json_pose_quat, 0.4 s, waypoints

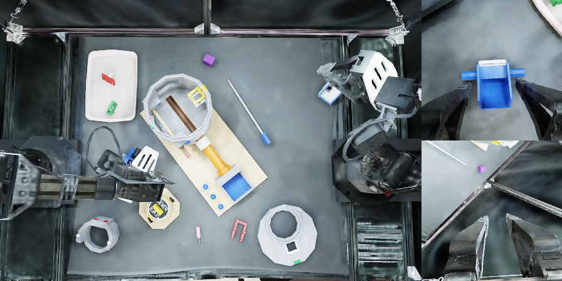R 179 -220 350, 39 57 -72, 26 68 68, 24. L 15 227 28, 27 50 -82, 88 -48 0, 61. Camera 7 6 846, 10 -2 -99, 0 -100 2
{"right": {"position": [0.179, -0.220, 0.350], "rotation": [0.139, 0.197, 0.906, 0.347], "gripper": 0.024}, "left": {"position": [0.015, 0.227, 0.028], "rotation": [0.153, -0.822, -0.485, -0.257], "gripper": 0.061}}

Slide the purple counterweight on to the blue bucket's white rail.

{"right": {"gripper": 0.025}, "left": {"gripper": 0.004}}
